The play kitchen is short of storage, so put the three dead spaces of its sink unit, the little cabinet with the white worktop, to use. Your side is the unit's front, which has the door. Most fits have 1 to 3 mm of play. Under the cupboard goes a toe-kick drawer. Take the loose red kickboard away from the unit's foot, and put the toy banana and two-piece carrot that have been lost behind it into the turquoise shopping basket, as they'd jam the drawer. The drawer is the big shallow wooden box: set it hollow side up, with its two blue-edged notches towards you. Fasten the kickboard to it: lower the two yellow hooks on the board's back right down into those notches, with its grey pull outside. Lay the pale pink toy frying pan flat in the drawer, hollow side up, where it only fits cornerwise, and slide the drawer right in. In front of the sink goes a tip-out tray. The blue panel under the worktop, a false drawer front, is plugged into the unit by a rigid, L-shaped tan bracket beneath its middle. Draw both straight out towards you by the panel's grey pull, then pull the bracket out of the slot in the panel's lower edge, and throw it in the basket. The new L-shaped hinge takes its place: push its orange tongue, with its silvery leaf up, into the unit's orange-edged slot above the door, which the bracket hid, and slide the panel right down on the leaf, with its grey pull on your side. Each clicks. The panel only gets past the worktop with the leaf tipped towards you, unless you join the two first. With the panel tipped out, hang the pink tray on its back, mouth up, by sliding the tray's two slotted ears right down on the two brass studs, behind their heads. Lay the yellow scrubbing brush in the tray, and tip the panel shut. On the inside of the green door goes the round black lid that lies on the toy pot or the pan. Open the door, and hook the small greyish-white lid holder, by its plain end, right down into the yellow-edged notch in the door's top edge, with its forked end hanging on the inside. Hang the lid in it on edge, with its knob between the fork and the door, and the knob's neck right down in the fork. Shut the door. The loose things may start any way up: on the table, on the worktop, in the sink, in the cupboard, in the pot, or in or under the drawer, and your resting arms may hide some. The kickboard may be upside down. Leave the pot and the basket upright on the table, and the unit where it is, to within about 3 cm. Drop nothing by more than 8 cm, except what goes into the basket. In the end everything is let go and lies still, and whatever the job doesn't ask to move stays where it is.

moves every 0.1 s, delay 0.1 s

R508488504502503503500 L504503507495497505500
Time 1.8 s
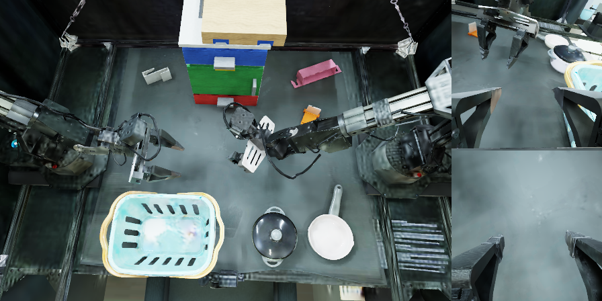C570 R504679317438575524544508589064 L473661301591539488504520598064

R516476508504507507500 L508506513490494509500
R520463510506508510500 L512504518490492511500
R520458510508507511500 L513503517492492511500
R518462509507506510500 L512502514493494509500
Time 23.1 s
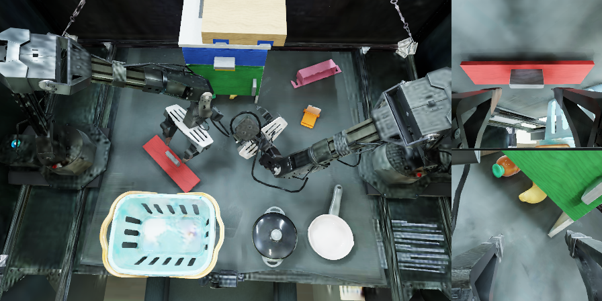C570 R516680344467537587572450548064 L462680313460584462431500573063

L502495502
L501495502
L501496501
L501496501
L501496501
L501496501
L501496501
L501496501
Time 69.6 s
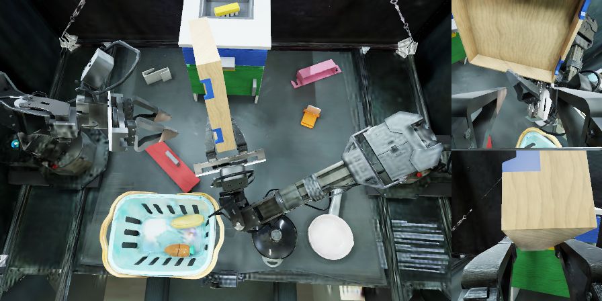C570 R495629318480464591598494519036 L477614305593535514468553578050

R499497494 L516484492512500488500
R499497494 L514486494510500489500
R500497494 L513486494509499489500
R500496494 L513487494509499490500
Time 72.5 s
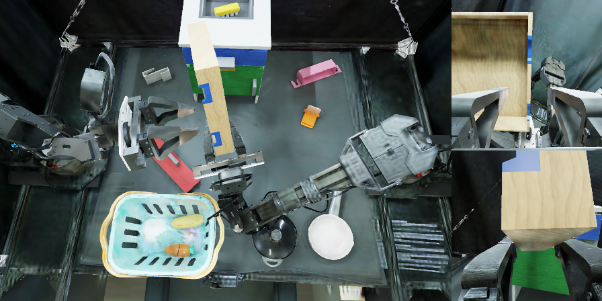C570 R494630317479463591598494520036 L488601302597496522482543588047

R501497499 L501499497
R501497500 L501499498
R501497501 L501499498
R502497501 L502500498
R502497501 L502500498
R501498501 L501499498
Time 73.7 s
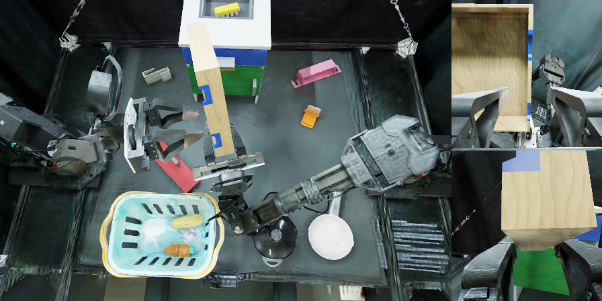C570 R494629316479463590598494521036 L491602301598496521483543589047

L512495504
L512495504
L509495504
L508496503
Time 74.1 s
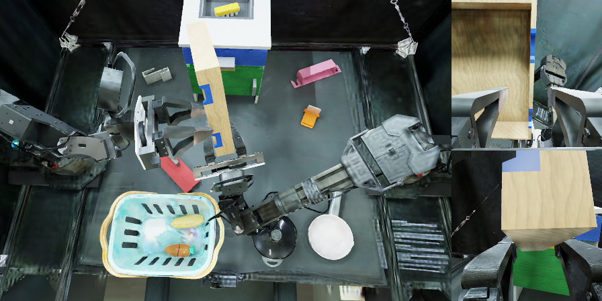C570 R494629316479463590598494521036 L494602302598497521483543589047

L509495503
L510495504
L510496504
L508496503
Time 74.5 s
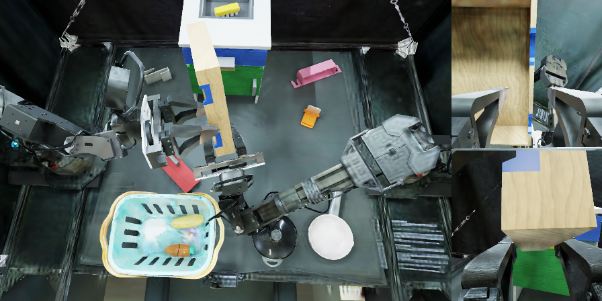C570 R494629316479463590598494521036 L497602302598497521483543589047

L505496502
L503495502
L502495502
L502495502
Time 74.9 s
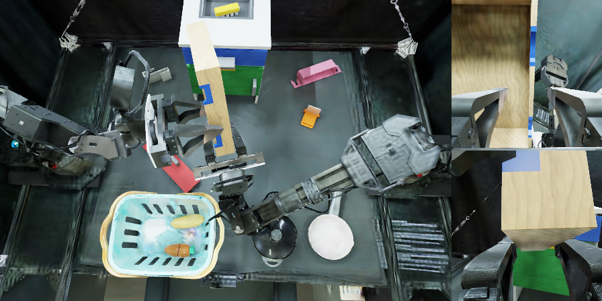C570 R495629316479463590598494521036 L498602303598496521483543589047

L502495502
L502495502
L501496502
L501496502
L501497503
L501496503
L501496502
L501496502
L501497502
L501497502
L501497502
L501497501
L501497501
L500498501
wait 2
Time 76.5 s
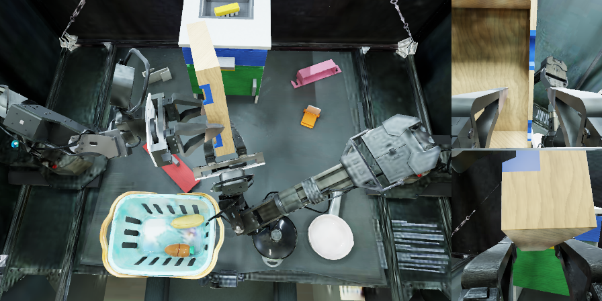C570 R495629316479463590598494521036 L498601303598496521483543589047

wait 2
L500499501501500500460
L500499501500500500460
L500499501500500500468
L500499500500500500488
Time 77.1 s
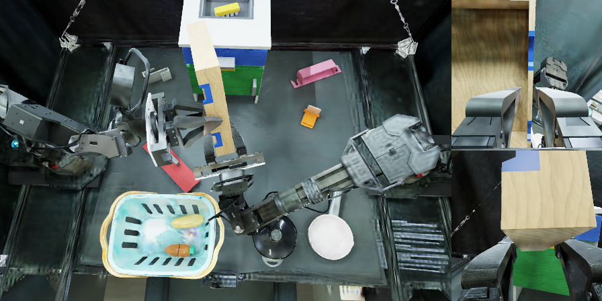C570 R495629316479463591598494520036 L498601303598496521483543589009

R500499498 L500501502
R500499498 L500501502
R500499498 L500501502
R500500498 L500501502
L499500502
hold
L500501502
hold
L500501502
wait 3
L500501502
hold
R500499499501499500517
R500499500501499500517
R503504486501499499515
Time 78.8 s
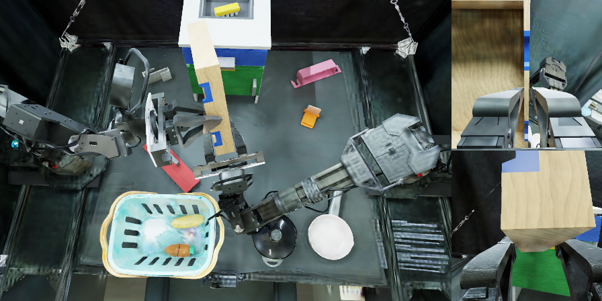C570 R495629316479462590598494521043 L498601303598496521483543589005

R506512479 L499499498
R519515480497501496500 L499499497
R528518484495501492500 L499499497
R524515494495501492500 L499499497
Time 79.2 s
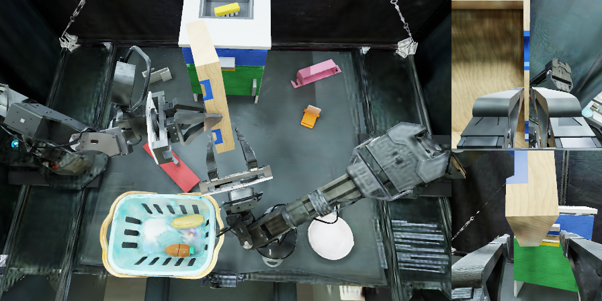C570 R499630307476462590597493523052 L498601304598496522482544588005

R528508503494501492500 L499499497
R534507508494502490500 L499499497
R539506509493501489500 L499499497
R527507507494501492500 L499499497
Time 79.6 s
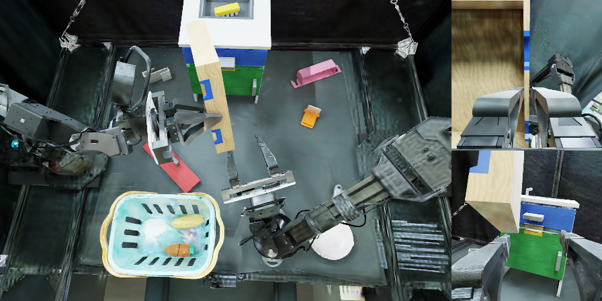C570 R510631305473470591596485523052 L498601304598496522482543588005

R527508507494501491500 L499500497
R532510508494501489500 L499499497
R539509507494501487500 L500499498
R527508505495501491500
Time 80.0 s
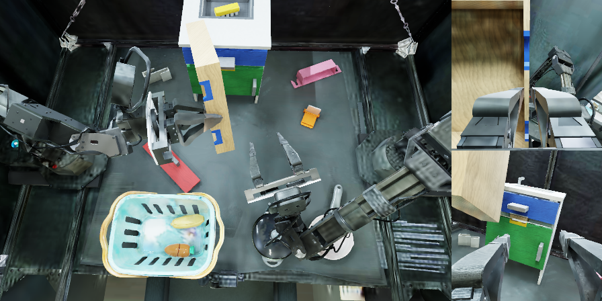C570 R521631305470478593594478526052 L498601304598496521482543589005

R528509506495501490500
R533510507495501488500
R539509506494501487500
R541509504494500487500
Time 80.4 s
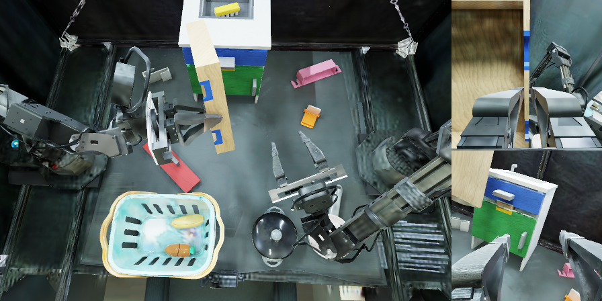C570 R533630305467487593591470528052 L498601304598496521482543589005

R542510505494501486500
R533510505495501488500
R531510505496501489500
R532510505496501489500
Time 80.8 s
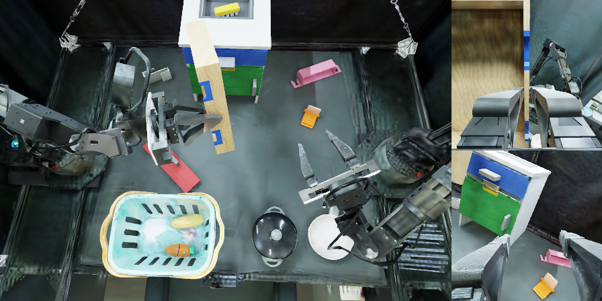C570 R546630305464498593587462532052 L498601303598496521483543589005

R511511511494504495500 L502500489501502506496
R489513518492506501500 L504500478502505512496
R472515526491508505507 L505505475500506516496
R466515528489510507507 L505510477498506517496
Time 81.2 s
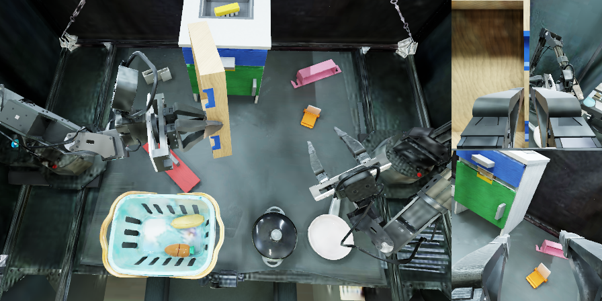C570 R549632308465506594586463534053 L499601299598504518482537591005

R471514522492508505500 L505510486497504514496
R470514521492507505500 L504516490497505514496
R466515522491507507500 L504521492499506517496
R474514519493507505500 L504517495498504512496
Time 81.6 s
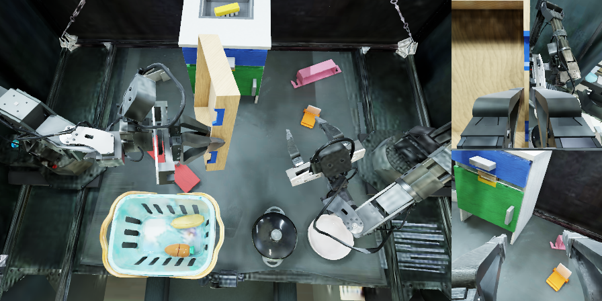C570 R539633315471514595592476532058 L499607294596524512481531593005

R476514519494507504506 L503520501497503513496
R474515518493506504506 L502526503499504516496
R480514516495505502500 L502533505499505519496
R489512511497504500500 L503536506498505519496
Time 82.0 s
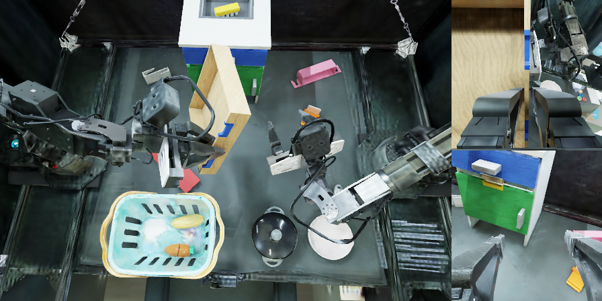C570 R531635320475519595595485528063 L499617293590542507482524595005

R494510506499503499500 L503536506497505519496
R496510504 L502536507498504519496
R496510504 L502536507498504520496
R497511505 L502536507498504520496
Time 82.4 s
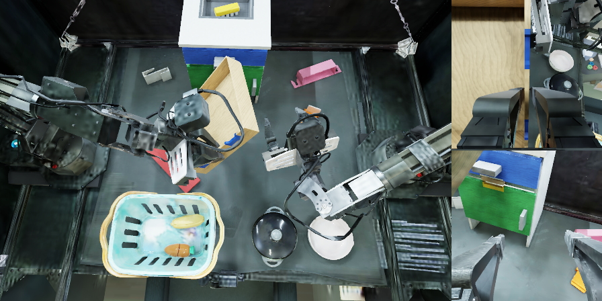C570 R530635321476520595595487527063 L499631295577564501485516597005

R496511504 L502536508498504520496
R496511504 L502535508498503519496
R497510504 L502535507499503519496
R497510504 L502536507499504519496
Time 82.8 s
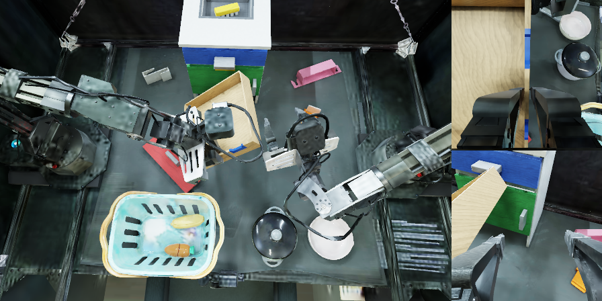C570 R530635321476520595595487527063 L498646297557582498489510599005

R497510504 L502535507499504519496
R497510505 L502535507500504519496
R497510505 L502535508500503519496
R497510505 L502521506499501512496
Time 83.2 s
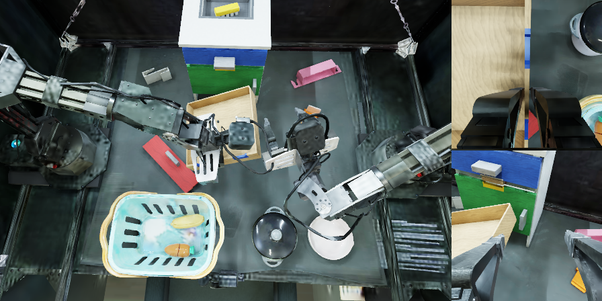C570 R530635321476520595595487527063 L497660299534594497495505600005

R497510504 L503506504498499504496
R497510504 L504497502
R497508504 L505495501498498498496
R498507505 L505495502498498498496
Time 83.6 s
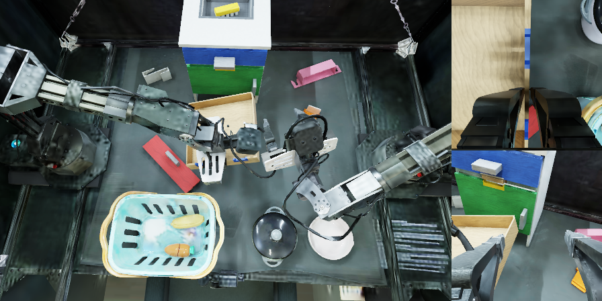C570 R530636321476519595595486527063 L496665300526597497497504600005

R498507505 L504496502498498498496
R499507504 L504496502498497498496
R499507504 L504495501498497498496
R499507504 L504495501498497498496
R499507504 L504495501498497498496
R499507504 L504495502498497498496
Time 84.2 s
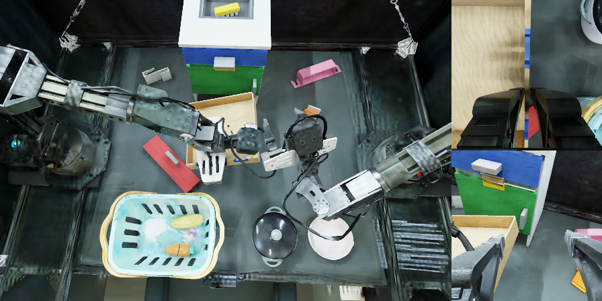C570 R530636321476520595595486527063 L496665300526597497497504600005

R498505504 L504495501498498498496
R499503502 L504495501498497498496
L504495502498497498496
L504495502498497498496
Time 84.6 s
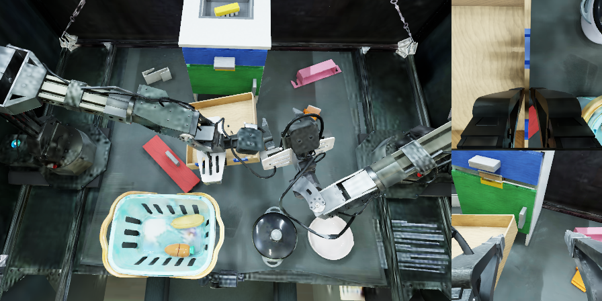C570 R529637322478520595596486526063 L496665300526597497497504600005

L505495501498497498496
L504495501498497498496
L504495501498497498496
L504495501498498498496
L504495501498498498496
L504495502498497498496
L505495502498497498496
L504495502498497498496
L504495502499497498496
L504495502499497498496
L504495502498497498496
L504495501498497498496
L504495500498497498496
R510500499496499500500 L504495501498498498496
R520500498492499500500 L504495501498498498496
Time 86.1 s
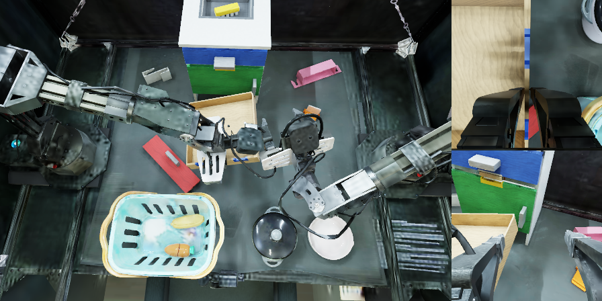C570 R529638322478521595596486525063 L496665300525597497497504600005

R529498496490499501500 L504495501498497498496
R532499494490499501500 L504495501498497498496
R531500493490499500500 L504495501498497498496
R528500494491499500500 L504495501498498498496
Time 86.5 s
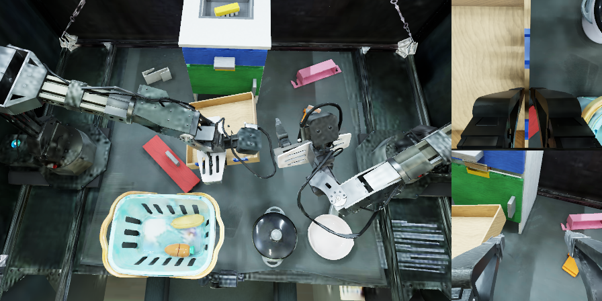C570 R538637321478531592596490526063 L496665300525597497497504600005

R519500496494499499500 L505505500498499502496
R510501498 L506515498499500507496
R505501499 L506522503499500509496
R503501498 L506522509499500509496
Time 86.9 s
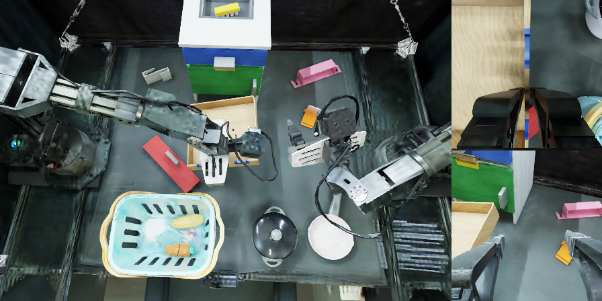C570 R543637320478538590596493526063 L497669300519598497499503600005

R503501498 L506520513499499507496
R503501499 L505519516499499506496
R502501499 L505519516499499505496
R502500499 L504518516499499505496
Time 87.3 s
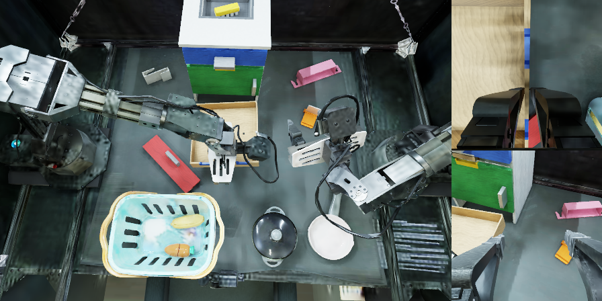C570 R543637320478538590596493526063 L497678304508600498502502600005

R502500498 L504515514498498504496
R502500498 L503509511498498502496
R502501499 L503505509
R502501498 L503504508499498499496
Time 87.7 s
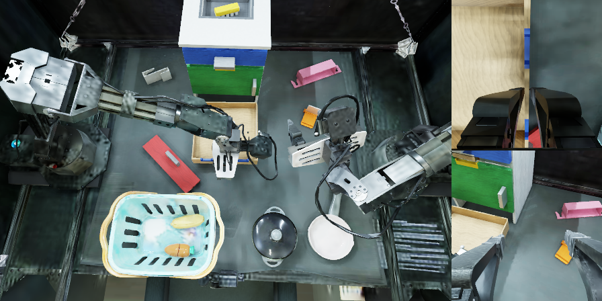C570 R543637320478538590596493526063 L497684308501600498503502600005

R502501498 L503504508
R502500498 L501504508499497500496
R502501499 L501504508499497500496
R502501499 L500504508
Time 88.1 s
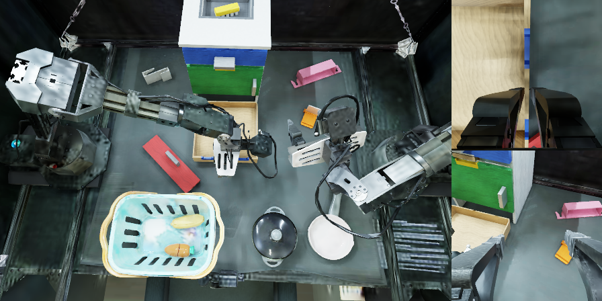C570 R543637320478538590596493526063 L497687310500600498503502600005

R502500498 L501503508499498500496
R502501498 L501502506
R502500498 L501500504498497499496
R502501498 L501497502498497499496
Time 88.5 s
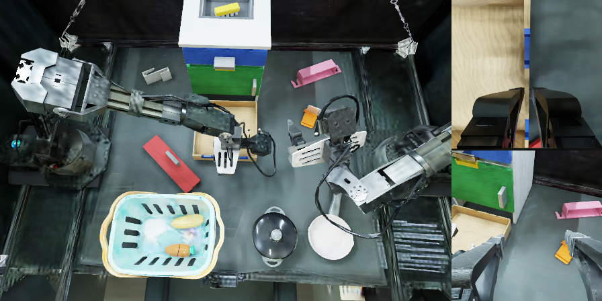C570 R543637320478538590596493526063 L497688311499600499504501600005

R502501499 L502497502499497498496
R502500498 L501497502499497499496
R502500498 L502497502499497498496
R502501498 L501497501499497499496
R502501498 L502497501499497498496
R502501499 L501497501499497499496
R502501498 L502497501498497499496
R502500498 L502497501498497499496
R502500498 L502497501499497498496
R502501498 L502496502499497498496
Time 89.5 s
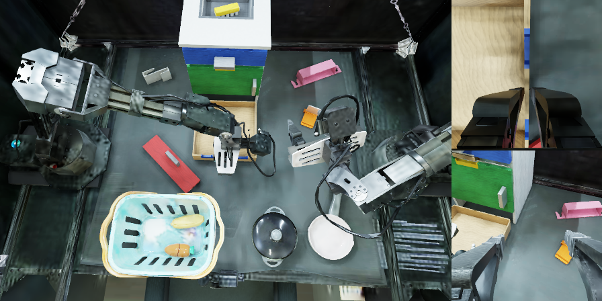C570 R543637320478538590596493526063 L497689311499600498504502600005

R502501499 L502496502499497498496
R502500499 L502495501499497498496
R502501498 L502495501499497498496
R502501498 L502496501499497498496
R502500498 L502496501498497498496
R502501498 L502495501498497498496
R502501498 L502495501499497498496
R502501498 L502495502499497498496
R502501498 L502495502499497498496
R502501499 L501496501499497498496
R502500499 L502495501499497498496
L502495501499497498496
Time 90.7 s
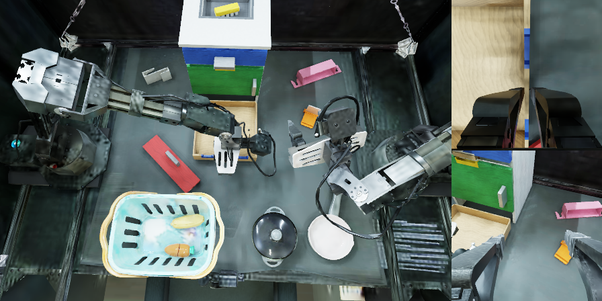C570 R543637320478538590596492527063 L497689312499600499504501600005

L502495501498497498496
L502495501498497498496
L501496501499497499496
L502495502499497498496
L502495502499497498496
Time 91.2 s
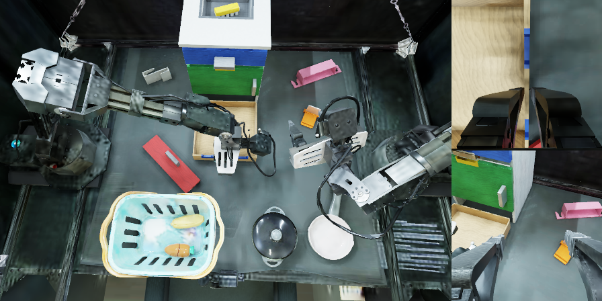C570 R544637320478538590596492527063 L497689311499600499504502600005

L502495501499497498496
L502495501499497498496
L502495501499497498496
L504497502499496499496
L506499503499494499496
L509499503499492498496
L511498504499491498496
L511498505499491498496
L511498505499492498496
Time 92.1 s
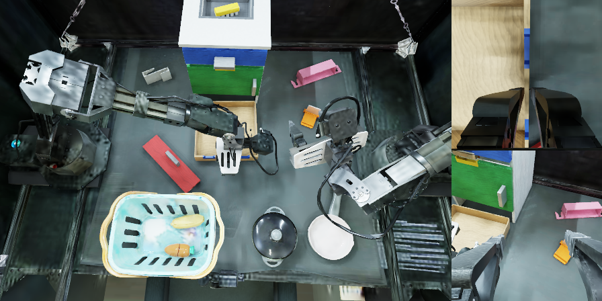C570 R544637320478538590596492527063 L498690312498600499499501600005

L509497504499493498496
L506496503499495498496
L505495502499496498496
L504495503499496498496
